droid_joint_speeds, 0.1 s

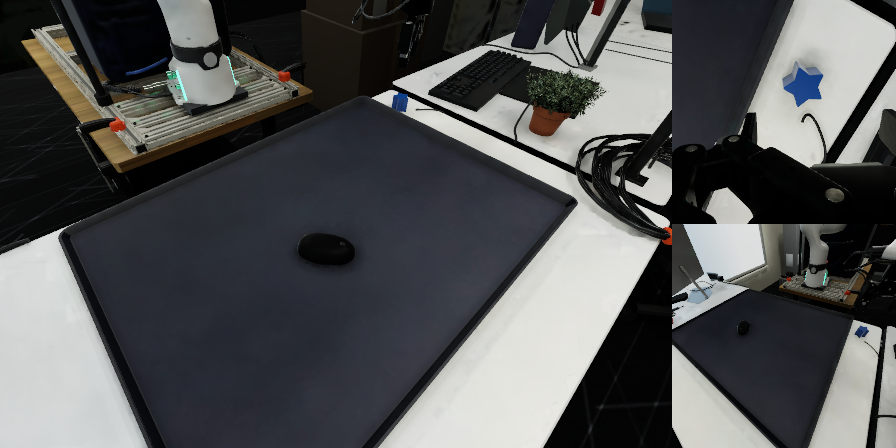R joints 23 12 23 -132 -7 143 27, 370 387 131, 0 0 -100, -43 90 0, 88. Camera 912 -364 469, -50 48 -72, 67 74 3

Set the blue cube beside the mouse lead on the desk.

done
